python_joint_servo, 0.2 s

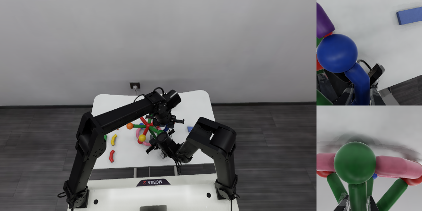R joints 54 111 30 46 18 -175, 282 -13 59, 69 43 -58, -58 81 -9, 17. L joints -53 123 107 -60 1 -36, 281 -80 156, 9 -21 -97, -30 -94 17, 16. Camera -101 -23 925, 54 -2 -84, -5 -100 -1
right.servo_j([0.945, 1.946, 0.517, 0.797, 0.316, -3.052])
right.gripper.move(0.017)
left.servo_j([-0.920, 2.150, 1.872, -1.050, 0.022, -0.622])
left.gripper.move(0.016)

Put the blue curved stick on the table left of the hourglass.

right.gripper.move(0.000)
left.servo_j([-0.926, 2.146, 1.871, -1.047, 0.016, -0.626])
left.gripper.move(0.000)
